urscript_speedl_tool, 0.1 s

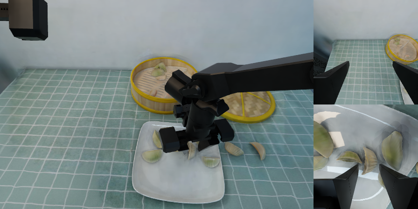R 108 467 288, 0 100 0, 98 0 22, 41. L -258 158 343, 0 66 75, 100 1 -1, 86. Camera 495, 1 71 71, 100 -2 0

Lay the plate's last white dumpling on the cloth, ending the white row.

speedl(in_tool([0.004, -0.001, -0.003, -0.01, -0.03, 0.01]), a=5) # right
rq_move(150) # right
speedl(in_tool([0.000, 0.000, 0.000, 0.00, 0.00, 0.00]), a=5) # left
rq_move(1) # left
